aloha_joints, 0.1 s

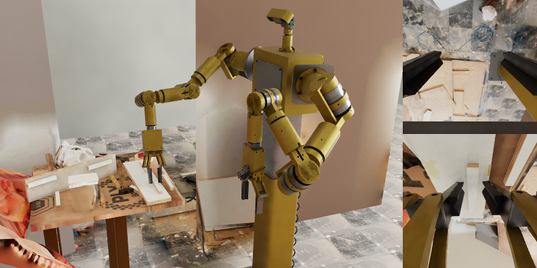R joints -34 95 99 -34 11 81 100, 562 -17 53, 6 41 -91, -100 -3 -8, 31. L joints 34 49 -63 -115 -77 136 -69, 347 492 152, 1 2 -100, 0 -100 -2, 91. Camera 939 1615 880, -32 -88 -34, -94 34 0
[0.597, 0.856, -1.095, -2.008, -1.341, 2.376, -1.207, 1.00, -0.588, 1.662, 1.726, -0.598, 0.199, 1.416, 1.751, 0.34]

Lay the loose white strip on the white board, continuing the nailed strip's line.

[0.597, 0.856, -1.095, -2.008, -1.341, 2.376, -1.207, 1.00, -0.588, 1.662, 1.726, -0.599, 0.199, 1.415, 1.751, 0.40]
